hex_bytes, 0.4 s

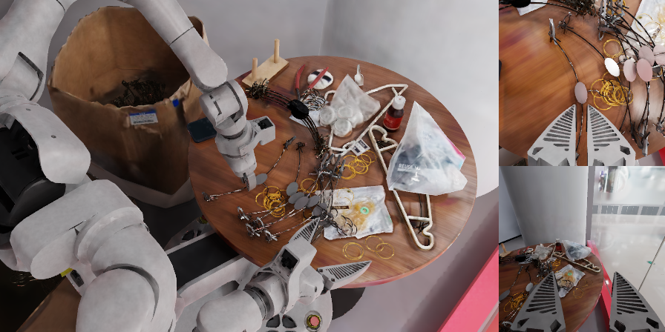R 178 892 466, 69 36 63, 68 -2 -73, 119. L -6 1074 738, 14 99 8, 50 0 -86, 21. Camera 1104, 0 80 59, 100 0 0

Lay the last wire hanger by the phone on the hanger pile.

80080080080080080002D7FC80284E800800800D10
